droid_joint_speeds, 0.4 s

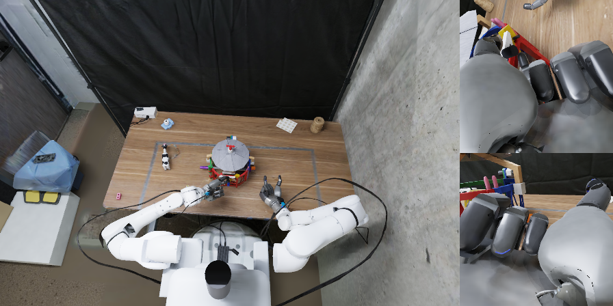R joints 33 -62 -157 -121 -159 14 55, 483 -224 122, 88 12 45, -24 -72 65, 83, tips -85 -118 230, -81 -215 229, -31 -138 134, -12 -143 127, 7 -146 125. L joints 45 60 41 -136 -120 10 57, 434 18 161, 42 -91 1, 0 -1 -100, 30, tips -53 151 220, -52 190 220, -18 147 127, 0 153 117, 17 159 112. Camera -125 -11 1378, 51 2 -86, 5 -100 1

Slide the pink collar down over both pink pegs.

[0.00, 0.00, 0.00, 0.00, 0.00, 0.00, 0.00, 0.11, 0.000, 0.000, 0.000, 0.000, 0.000, 0.000, 0.000, 0.000, 0.000, 0.000, 0.000, 0.000, 0.000, 0.000, 0.000, 0.25, 0.36, -0.16, -0.18, -0.04, -0.10, -0.21, 0.63, 0.000, 0.000, 0.000, 0.000, 0.000, 0.000, 0.000, 0.000, 0.000, 0.000, 0.000, 0.000, 0.000, 0.000, 0.000]
